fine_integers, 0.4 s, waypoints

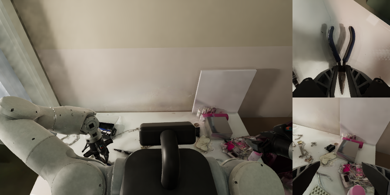R 252 -405 245, 76 30 -58, 38 -93 1, 80. L 279 266 29, -25 -17 -95, -62 79 2, 13. Camera -191 43 876, 75 1 -67, -1 -100 -1
25226,-40460,24540,-26005,-5104,-13432,7960,27939,26601,2918,9290,-26820,1201,1323

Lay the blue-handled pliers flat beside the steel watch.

25226,-40460,24540,-26005,-5104,-13432,7960,27591,26983,2572,9335,-26811,1164,0
